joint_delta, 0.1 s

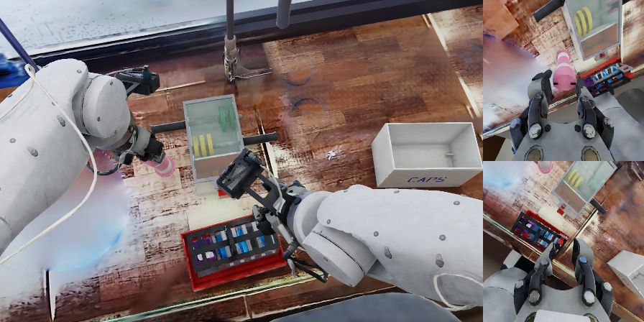R joints 77 -82 -58 -127 68 13 8, 387 -46 205, 49 28 -83, 61 -79 9, 32. L joints -47 -74 57 -73 -59 -3 -57, 522 140 196, 11 -16 -98, -45 -89 10, 41. Camera 188 38 898, 37 -8 -92, -21 -98 0

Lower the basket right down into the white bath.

R477454565533635587514500 L541490509565510500459459
